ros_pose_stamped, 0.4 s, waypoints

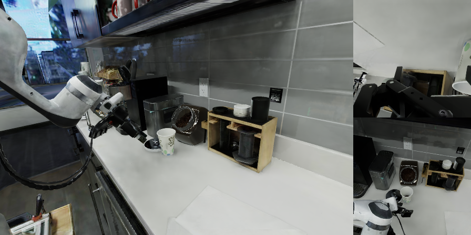R 459 132 135, 54 -47 -70, 39 88 -28, 88. Camera 228 -463 445, 51 79 -34, 83 -56 -6
pose: {position: {x: 0.4585, y: 0.1322, z: 0.1351}, orientation: {x: 0.140, y: 0.911, z: -0.205, w: 0.331}}
gripper: {position: 0.0876}

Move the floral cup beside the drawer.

pose: {position: {x: 0.4858, y: 0.1936, z: 0.1357}, orientation: {x: 0.181, y: 0.879, z: -0.157, w: 0.412}}
gripper: {position: 0.0878}
